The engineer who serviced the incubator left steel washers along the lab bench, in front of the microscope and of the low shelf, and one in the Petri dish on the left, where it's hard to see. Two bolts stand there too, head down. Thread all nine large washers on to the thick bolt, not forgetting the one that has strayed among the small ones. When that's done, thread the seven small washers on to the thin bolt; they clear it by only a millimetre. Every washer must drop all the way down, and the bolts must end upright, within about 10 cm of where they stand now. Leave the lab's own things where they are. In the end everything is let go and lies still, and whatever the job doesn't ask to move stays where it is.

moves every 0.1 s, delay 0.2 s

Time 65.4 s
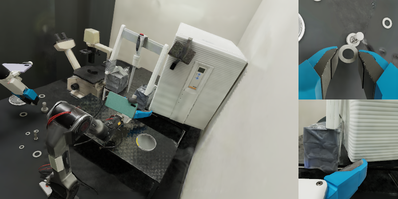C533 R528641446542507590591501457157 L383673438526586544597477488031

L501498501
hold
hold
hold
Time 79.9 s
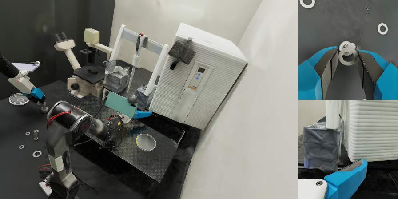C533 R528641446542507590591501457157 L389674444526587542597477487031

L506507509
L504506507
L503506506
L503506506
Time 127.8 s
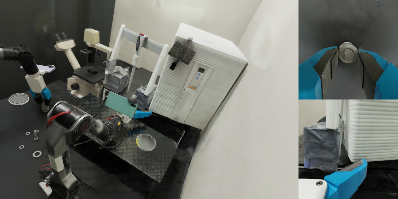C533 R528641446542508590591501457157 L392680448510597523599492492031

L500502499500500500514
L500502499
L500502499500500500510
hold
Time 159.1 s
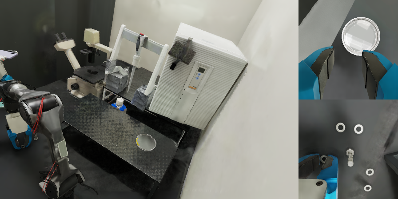C533 R400694383499600499575501566016 L341672451499595531600501499044

R501468501510501510490
R501462505514501513490
R502461508516500514490
R506463512517500515490
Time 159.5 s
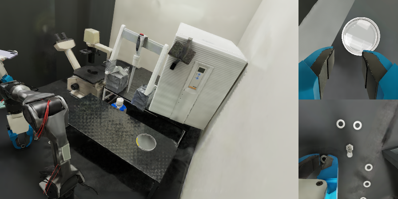C533 R401690382493600505575502566016 L341672451499595531600501499044

R509466514517500516490
R511472516515501515490
R511478517513501512490
R510482517511500509490
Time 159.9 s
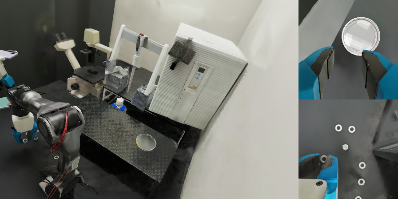C533 R405681384477595522575503567016 L341672451499595531600501499044

R505484513508500507490
R504485512507500506490
R502486510506500505490
R502487509505500506490
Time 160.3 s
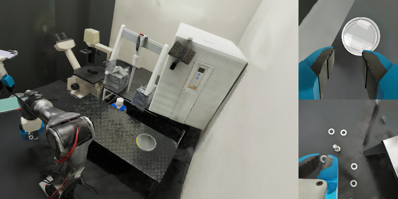C533 R408680388472591529575502566016 L341672451499595531600501499044

R502487508505500506490
R502488508504500505490
R501488507503500504490
R499488506503500504490
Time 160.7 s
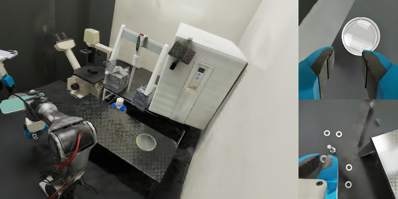C533 R411680390469589533575501567016 L341672451499595531600501499044

R497487504502500504490
R495488503502500503490
R495487503502500503490
R495487503502500503490
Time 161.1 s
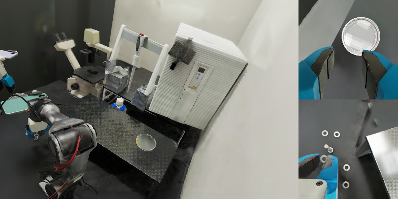C533 R412680391468589533574501567016 L341672451499595531600501499044

R495487503502500503490
R496489503502500503490
R496491502
R497494502
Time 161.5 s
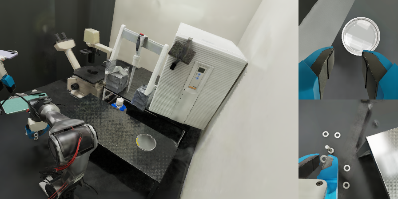C533 R412678391467588534574502567016 L341672451499595531600501499044

R498496502
hold
hold
hold
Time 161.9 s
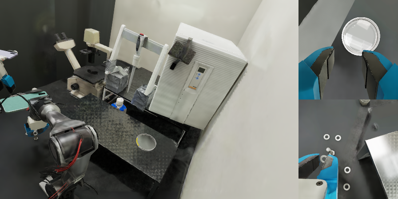C533 R411677392466587535574502567016 L341672451499595531600501499044

hold
R499501504
R497502508
R494502510
R493504511
R494504508
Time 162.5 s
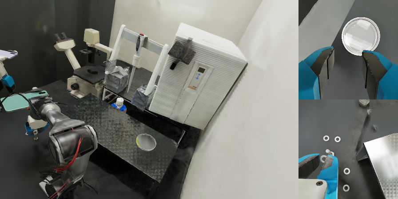C533 R410676393465587535574502567016 L341672451499595531600501499044

R495505507
R495506506
R496506506
R496506505
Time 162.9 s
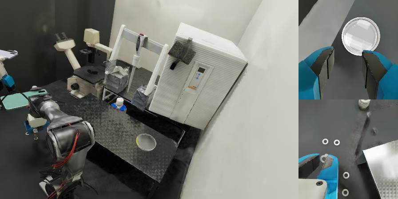C533 R409677396465587535574502567016 L341672451499595531600501499044

R497505504
R497505504
R497505504
R497505503
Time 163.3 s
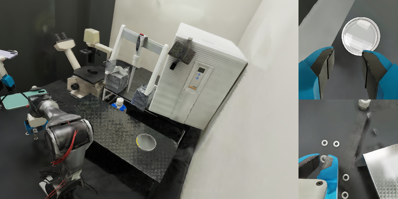C533 R408678396465587535574502567016 L341672451499595531600501499044

R498504503
R498503502
R498503502
R499503502
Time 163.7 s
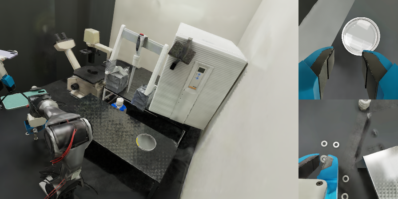C533 R407678397465587535574502567016 L341672451499595531600501499044

R499503501
R499502501
hold
hold
R500501500500500499490
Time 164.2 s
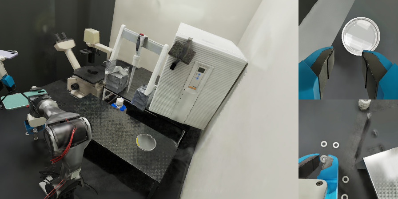C533 R407679397466587535574502567016 L341672451499595531600501499044

R500501500499500499490
R500502500498500498490
R501503499496500497490
R503504496494500495490
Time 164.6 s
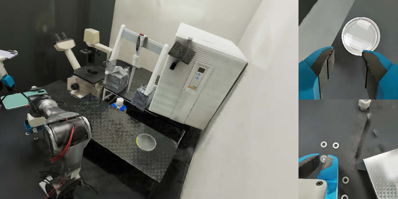C533 R406679398466587535574502567016 L341672451499595531600501499044

R504504495493500494490
R504504495493500493490
R504505495493500493490
R505505495492500493490
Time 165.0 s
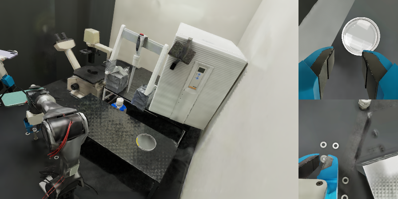C533 R406679399470590530574502567016 L341672451499595531600501499044

R505505495492500493490
R505504494491500492490
R505505493491500492490
R506505493490500491490
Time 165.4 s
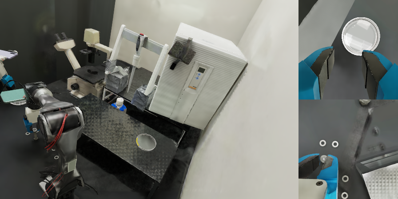C533 R406679399476594524575502566016 L341672451499595531600501499044

R506506493490500491490
R506507492490500491490
R507508491489500491490
R508508490492500493490
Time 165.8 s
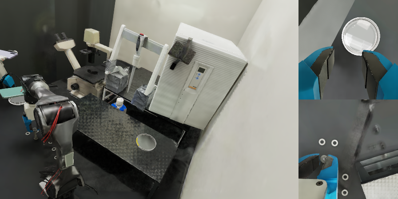C533 R406680400482597518575502566016 L341672451499595531600501499044

R508507489494500494490
R509507489495500496490
R509507489495500496490
R509507489496500496490
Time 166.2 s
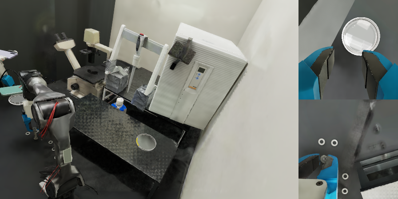C533 R405680400486598513575502566016 L341672451499595531600501499044

R508507489496500497490
R508507491497500497490
R507506492497500497490
R506506492497500497490
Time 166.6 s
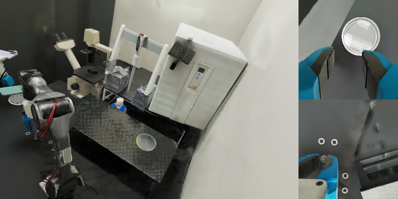C533 R406680400486598513575502566016 L341672451499595531600501499044

R506505493497500498490
R504505495
R498498502
R492493508503500503490
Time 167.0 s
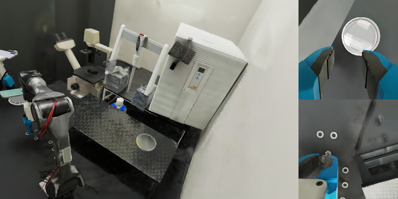C533 R410683396492599507575502566016 L341672451499595531600501499044

R492493508504500503490
R493493508503500503490
R494494507503500503490
R497495504
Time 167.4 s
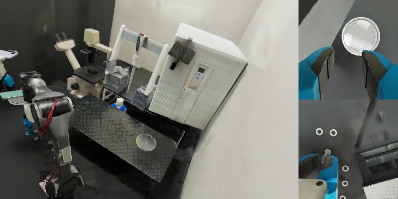C533 R409683396491599508575502566016 L341672451499595531600501499044

R497496502
R499498501
hold
hold
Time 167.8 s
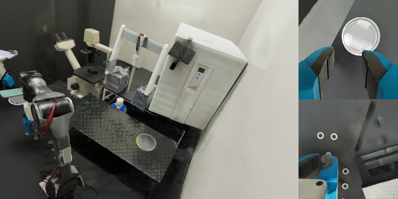C533 R408682397489599510575502566016 L341672451499595531600501499044

R500501500498500498490
R500502500497499497490
R501505499496500496490
R503510496495500495490
R504512495495500495490
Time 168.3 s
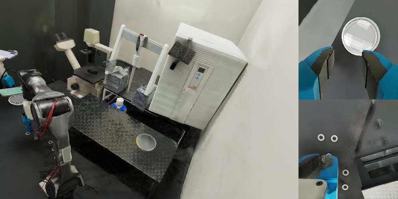C533 R407681399490599509575502566016 L341672451499595531600501499044

R504512496496500497490
R504511497498500498490
R504509497
R503509497
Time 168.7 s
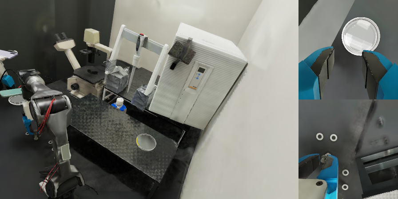C533 R407683398492599506575502566016 L341672451499595531600501499044

R503508497
R503507497498500498514
R504507497498500498505
R504507497498500498507
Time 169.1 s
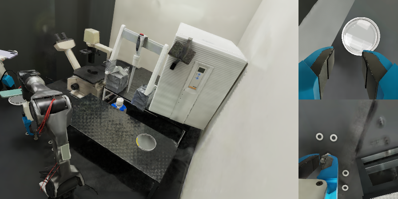C533 R407684398492599506575502566019 L341672451499595531600501499044

R503504498
R502501498
R502499498
R501497500
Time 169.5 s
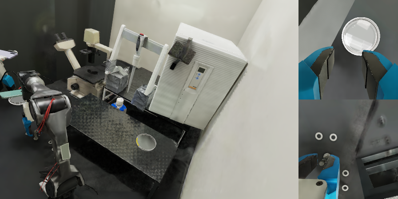C533 R407685398493600505575502566025 L341672451499595531600501499044

R499495502
R496492505501500501500
R493490508
R490486512503501502500
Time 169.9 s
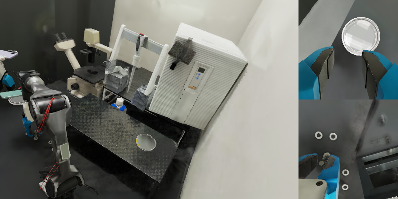C533 R407685398493600504575502566025 L341672451499595531600501499044

R488483515504501503500
R488480521505502504500
R487477526504502504500
R492494522502503501500
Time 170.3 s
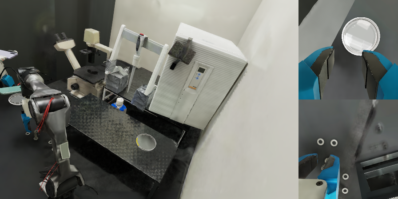C533 R404681402491599508575502566026 L341672451499595531600501499044

R499510516499503499500
R504521509498503497500
R503521507497502497500
R501516507498502498500
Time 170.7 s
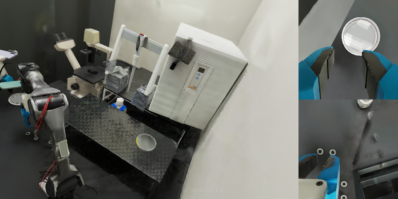C533 R401682407491599508576502565026 L341672451499595531600501499044

R501512506498502498500
R500508506499502499500
R499503506
R500503505499501499500
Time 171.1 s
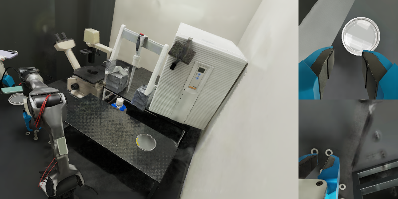C533 R402688407494600505577502564026 L341672451499595531600501499044

R499503506
R500505505499502499500
R501505503
R501502502
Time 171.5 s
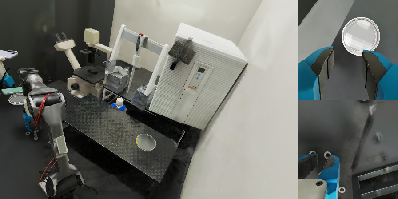C533 R402690408495600504577502564026 L341672451499595531600501499044

R501499502
R501498503
R501498503
R501498503
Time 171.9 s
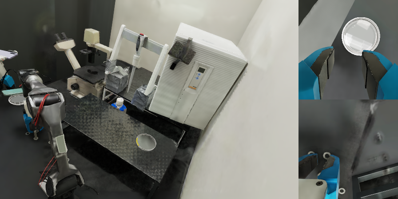C533 R402691408495600503577502564026 L341672451499595531600501499044

R501498503
R501498503
R500498502
R500498502
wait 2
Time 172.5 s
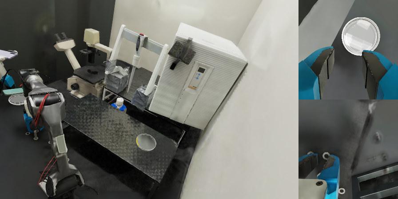C533 R402691408495600503578502563026 L341672451499595531600501499044

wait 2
R502503500499499499500
R502505500498499498500
R502507500
R502508499498499498500
R502508499498499498500
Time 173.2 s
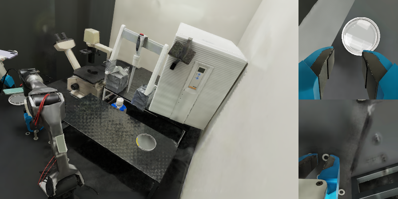C533 R402692409496600503578502562026 L341672451499595531600501499044

R501507499
R501507499498499498500
R501506499
R501505499
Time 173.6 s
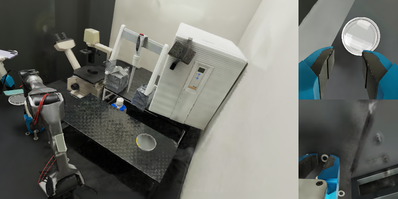C533 R402694409497600501578502562026 L341672451499595531600501499044

R502505499
R502506498
R502506499
R502506498499499499495
R502506498499499499495
R502506498499499499491
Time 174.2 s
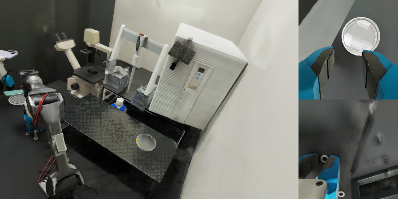C533 R402694409497600500578502562025 L341672451499595531600501499044

R502506497499499499494
R501506497
R501506497
R501505497
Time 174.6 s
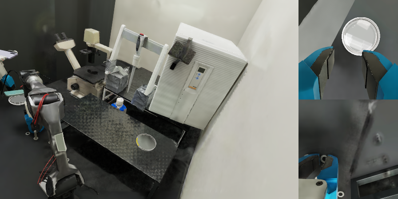C533 R402694409498600500578502562017 L341672451499595531600501499044

R501505498
R501505498499499499493
R501505498499500499493
R501505498499500500492
R501504498
R501504498
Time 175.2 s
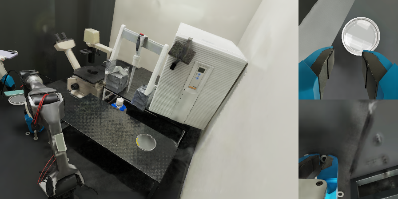C533 R402694409498600500578502563016 L341672451499595531600501499044

R501504498
R500504498
R500502498
R501499498
R501496498500500500490
R501493498501500501490
R501485497502500502490
R501476497504500504490
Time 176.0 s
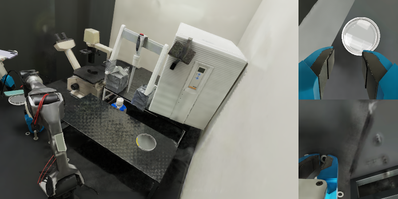C533 R402694409497600501578502563016 L341672451499595531600501499044

R502464497506500506490
R500453500509499508490
R497446502512499511490
R498445502514499513490
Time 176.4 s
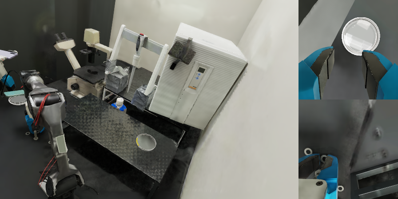C533 R404690407496600503577502564016 L341672451499595531600501499044

R501447499515499513490
R504449497515499514490
R508455489515499514490
R512461484515499515490
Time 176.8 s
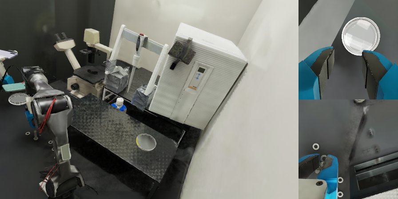C533 R406678405486598514576501565016 L341672451499595531600501499044

R507471489512500511490
R504484490510500510490
R501493491510500510490
R501496490510500510490
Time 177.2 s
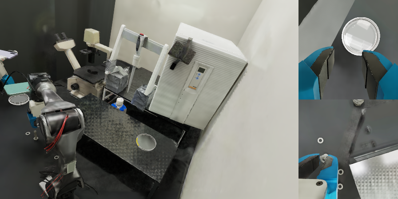C533 R411671400476594525575501566016 L341672451499595531600501499044

R498493493509500509490
R495491498508500508490
R493490501507501507490
R492491501506501507490
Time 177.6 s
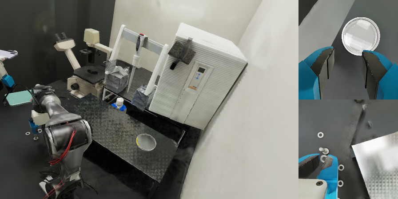C533 R415675395471591530574501567016 L341672451499595531600501499044

R492491501506501506490
R493490503506501506490
R493490503505501505490
R494490504505501505490
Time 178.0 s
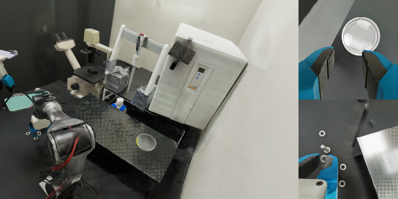C533 R414678392468589533574502567016 L341672451499595531600501499044

R494488505504501505490
R494486506504501504490
R493484507504500504490
R492483507504501504490
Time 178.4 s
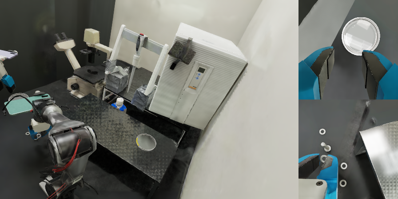C533 R415680392468589533574502567016 L341672451499595531600501499044

R493483507504501504490
R493483507504501504490
R494485507504501504490
R495489506503500503490
R496492505
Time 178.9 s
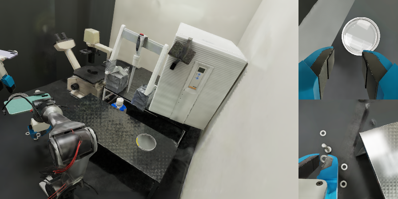C533 R414678392466587535575502567016 L341672451499595531600501499044

R498495503
R499497501
hold
hold
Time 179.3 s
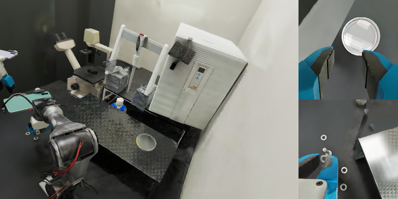C533 R413676393465586537575502567016 L341672451499595531600501499044

hold
hold
R496502502
R492502504
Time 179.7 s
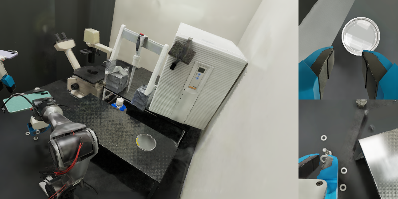C533 R413676393465586537574502567016 L341672451499595531600501499044

R490504506
R490505507
R493506505
R495506505
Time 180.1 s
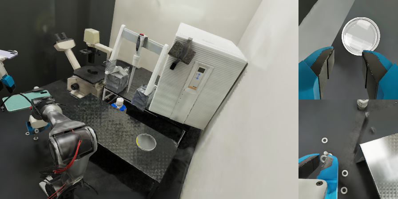C533 R411676395464586537574502567016 L341672451499595531600501499044

R495506504
R496507505
R497507504
R498506504
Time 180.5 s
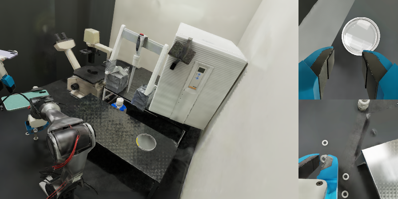C533 R409677396464586537574503567016 L341672451499595531600501499044

R498506503
R499506503
R499505503
R499505502
